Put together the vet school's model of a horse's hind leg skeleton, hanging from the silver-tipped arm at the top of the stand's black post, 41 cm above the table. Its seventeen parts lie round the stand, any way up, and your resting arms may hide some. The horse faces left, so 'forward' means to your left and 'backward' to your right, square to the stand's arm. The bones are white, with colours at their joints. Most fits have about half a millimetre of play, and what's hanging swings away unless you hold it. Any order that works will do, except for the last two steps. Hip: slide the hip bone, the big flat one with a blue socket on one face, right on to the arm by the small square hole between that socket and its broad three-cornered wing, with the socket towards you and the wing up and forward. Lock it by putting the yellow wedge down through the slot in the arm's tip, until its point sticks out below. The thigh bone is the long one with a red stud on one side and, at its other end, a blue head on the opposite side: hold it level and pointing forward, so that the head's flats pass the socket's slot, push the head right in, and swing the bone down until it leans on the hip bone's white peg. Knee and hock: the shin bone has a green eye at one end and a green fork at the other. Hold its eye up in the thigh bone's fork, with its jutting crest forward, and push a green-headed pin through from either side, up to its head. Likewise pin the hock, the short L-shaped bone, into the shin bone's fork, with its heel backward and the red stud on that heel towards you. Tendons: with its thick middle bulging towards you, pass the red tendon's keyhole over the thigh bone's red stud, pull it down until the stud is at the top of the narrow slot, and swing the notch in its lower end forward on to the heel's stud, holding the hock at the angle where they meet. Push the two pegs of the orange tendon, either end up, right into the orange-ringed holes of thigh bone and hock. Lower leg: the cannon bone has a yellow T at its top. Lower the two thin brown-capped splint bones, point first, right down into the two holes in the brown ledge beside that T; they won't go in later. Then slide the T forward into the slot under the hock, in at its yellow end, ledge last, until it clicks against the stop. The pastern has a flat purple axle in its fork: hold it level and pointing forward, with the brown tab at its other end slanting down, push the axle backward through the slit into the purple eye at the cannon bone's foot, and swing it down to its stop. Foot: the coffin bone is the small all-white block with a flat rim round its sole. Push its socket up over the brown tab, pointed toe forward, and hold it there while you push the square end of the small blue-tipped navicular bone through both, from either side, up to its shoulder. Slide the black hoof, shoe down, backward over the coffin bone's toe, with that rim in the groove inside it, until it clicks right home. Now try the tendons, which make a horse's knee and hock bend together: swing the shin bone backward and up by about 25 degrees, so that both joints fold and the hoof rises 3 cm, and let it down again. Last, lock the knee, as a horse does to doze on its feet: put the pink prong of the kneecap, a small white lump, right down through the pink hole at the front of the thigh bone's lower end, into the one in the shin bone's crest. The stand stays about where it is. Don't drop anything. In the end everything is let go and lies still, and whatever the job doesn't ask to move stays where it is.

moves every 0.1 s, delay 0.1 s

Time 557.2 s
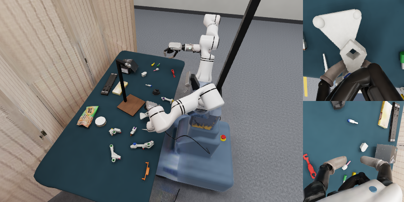C550 R531704541446582482416447512026e608634549 L498750429517599501506498600023e506649354

hold
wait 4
L494485504503500504490
L488471507506499508490
L482458510510497511490
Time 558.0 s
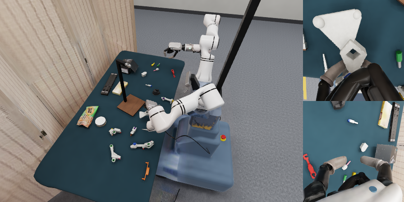C550 R531704541446582482416447512026e608634549 L496745430513599504507495600023e506647353

L480453509511497513490
L481452509512497513490
L482455509512497513490
L485459508513497514490
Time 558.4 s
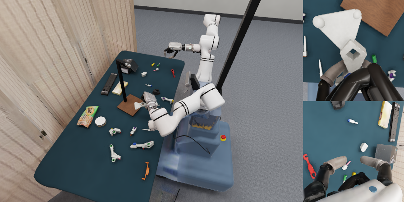C550 R531704541446582482416447512026e608634549 L489727435493598519506481598023e509643346

L487461508513497514490
L491465507513497513490
L492465507513497513490
L494468507512497513490
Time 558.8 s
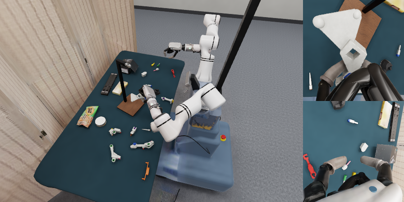C550 R531704541446582482416447512027e608634549 L483711438472589536508465593023e512646342

L496469507512498514490
L498471507513498514490
L498473507513497514490
L499473507513497513490
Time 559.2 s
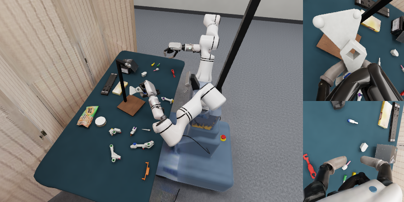C550 R531704541446582482416447512027e608634549 L481698441454574549514452586023e515654340

L500473508513498513490
L500473508512498514490
L501473509512498514490
L500472510513498514490
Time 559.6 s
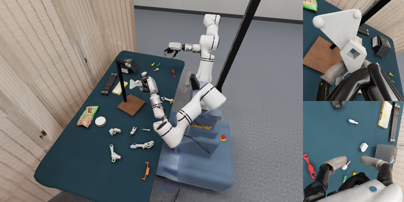C550 R531704541446582482416447512027e608634549 L481687444439554558522441578023e516663343

L499472512513498514490
L498471514513498514490
L497469515513498515490
L496471515511498513490
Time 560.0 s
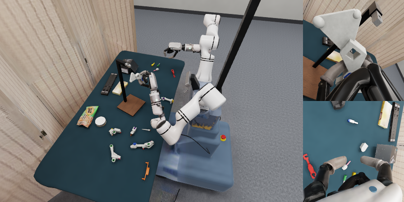C550 R531704541446582482416447512027e608634549 L480675449428529563533434567023e515672351

L496474515509498511490
L492486513505499506490
L489496511
L488500508
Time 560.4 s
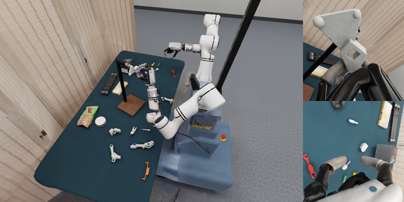C550 R531704541446582482416447512027e608634549 L477667454425513564540431561023e513675360

L489500507
L492500505
L495500504
L498501502
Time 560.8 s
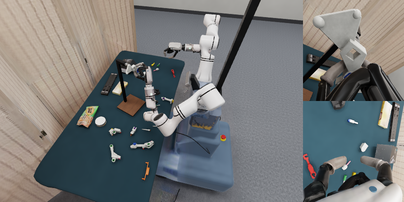C550 R531704541446582482416447512027e608634549 L473667457425513564540432561023e512675363

hold
hold
hold
L497500502499501500490
L495499504499502501490
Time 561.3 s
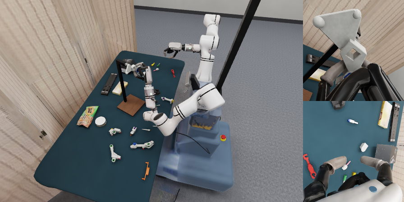C550 R531704541446582482416447512027e608634549 L473667457425513565540431561023e512675364

L494499504
L496499503
L497500502
L497500502
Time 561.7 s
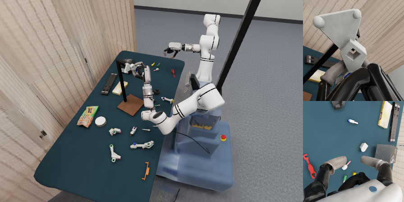C550 R531704541446582482416447512027e608634549 L471667458426513566542432561023e511675365

L496500502
L496501502
L496501503
L497501502
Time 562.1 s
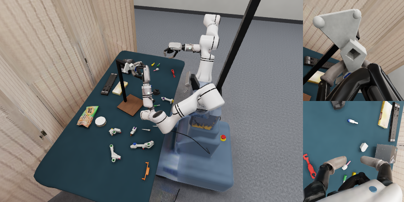C550 R531704541446582482416447512027e608634549 L470666459426513566542432560023e511675366

L499501501
hold
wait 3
L496501503
L493501505499500500490
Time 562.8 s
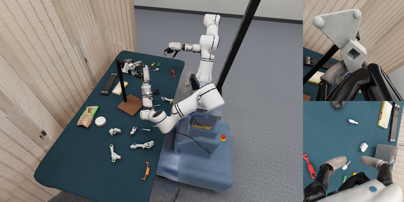C550 R531704541446582482416447512027e608634549 L469666459425513565542432561023e511675367

L492501506
L492501506
L492501505
L493501504
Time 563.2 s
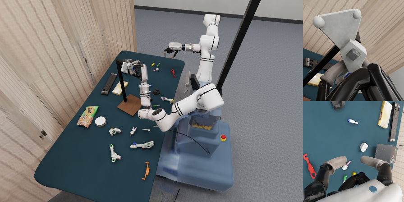C550 R531704541446582482416447512027e608634549 L466666461426513565542433561023e510675370

L495501504
L495501504499500500490
L494501504
L494501504
